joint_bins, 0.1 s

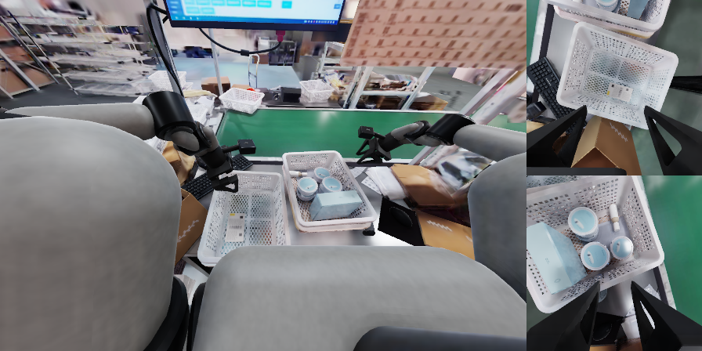R joints -34 80 -30 -104 21 14 -60, 531 -341 297, 28 39 -88, 94 -30 17, 47. L joints -49 85 -45 -149 39 57 -40, 377 154 330, 12 -30 -95, -95 -30 -2, 89. Torso joints 709. Base. Camera 64 62 678, 69 -1 -73, 0 -100 2

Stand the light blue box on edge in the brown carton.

130 138 128 134 133 116 125 135 116 100 107 138 127 137 133 254 128 128 128 128
